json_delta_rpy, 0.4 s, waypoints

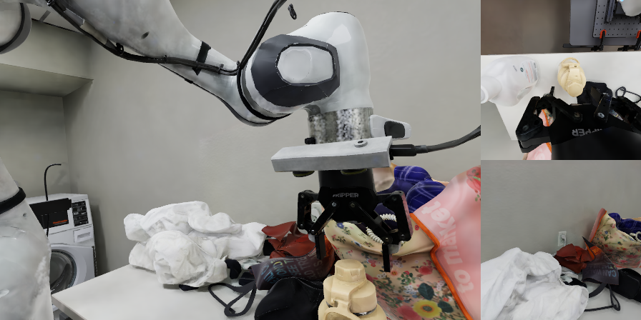R 329 -328 261, 1 0 -100, 2 100 0, 88. Camera -60 -444 427, 79 62 -1, 61 -78 -8

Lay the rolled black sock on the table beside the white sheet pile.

{"arm": {"position": {"x": 89.5, "y": 133.9, "z": 5.1}, "rotation": {"roll": 5.4, "pitch": -3.1, "yaw": 20.8}, "grip": 1.00}}
